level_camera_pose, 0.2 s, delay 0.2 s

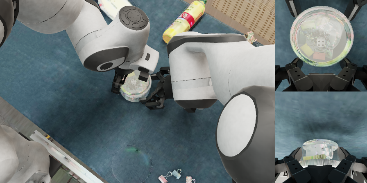R 30 872 404, -65 71 26, -36 1 -93, 80. L -53 858 434, -14 99 3, -30 -1 -95, 80. Camera 902, 0 91 41, 100 0 0
R508718351435571526464501407080 L487714358486599503470499405080

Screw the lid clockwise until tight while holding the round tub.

R503719353434571524465500406080 L493716359494600504443500418080
